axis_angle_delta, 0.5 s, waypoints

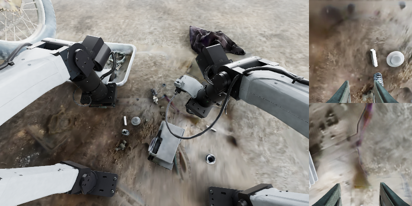R 281 -88 99, 13 25 -96, 87 -49 -1, 42. L 251 208 124, 4 -1 -100, 12 -99 1, 28. Camera 52 -2 562, 44 10 -89, 11 -99 -5

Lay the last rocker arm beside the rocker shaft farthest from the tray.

right position: 3.7 6.3 -0.5; rotation: -0.30 0.21 -0.93 18.5; gripper: 4.2
left position: -0.5 0.1 -1.4; rotation: 0.13 0.99 -0.11 2.4; gripper: 2.8
